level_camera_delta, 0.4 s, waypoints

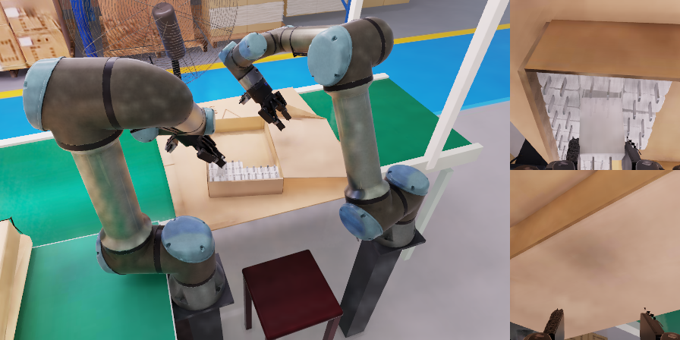R 110 742 1069, 64 71 -30, 43 0 91, 60. L -108 776 902, 69 72 -7, -8 16 98, 33. Camera 906, 0 67 74, 100 -1 0

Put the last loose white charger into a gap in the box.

R500500500500500500501 L498504499502499497467
